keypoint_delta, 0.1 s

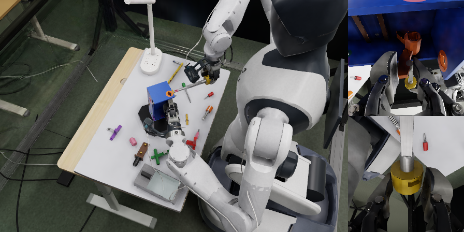R 156 1014 840, -1 100 0, -40 -1 92, 40. L -16 1029 731, -15 -8 99, 4 -100 -7, 20. Camera 1244, 0 84 54, 100 0 0

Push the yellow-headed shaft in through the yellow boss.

R493500497484500537516500463 L500500500500520502501480499
